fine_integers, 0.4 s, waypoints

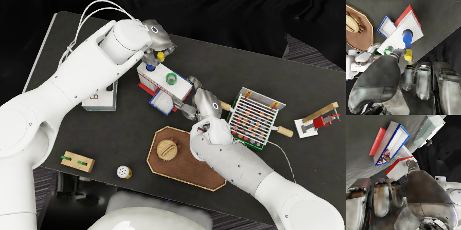R 557 106 103, 24 73 -64, -95 32 0, 59, tips -49 -67 203, -46 -140 202, -17 -80 100, 3 -81 93, 21 -87 83. L 623 195 169, 0 -1 -100, 95 -31 0, 15, tips -32 90 195, -32 115 196, -12 80 100, 7 81 93, 26 87 83. Camera 251 30 972, 25 9 -96, 33 -95 0
55715,10595,10291,-13785,19094,6426,5944,-4857,-6705,20282,-4637,-13970,20249,-1716,-7998,9974,307,-8127,9348,2127,-8699,8290,62324,19538,16937,25384,18396,-77,1541,-3191,9049,19463,-3161,11460,19583,-1245,7974,10038,746,8145,9339,2556,8719,8262

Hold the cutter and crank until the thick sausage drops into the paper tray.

55695,10614,10289,-13796,19091,6428,4497,-4865,-6656,20281,-4636,-13967,20249,-1714,-7994,9979,307,-8127,9348,2127,-8699,8290,62880,20171,16932,25391,18447,24,0,-3212,9006,19487,-3187,11538,19615,-1245,7974,10038,752,8134,9350,2556,8719,8262
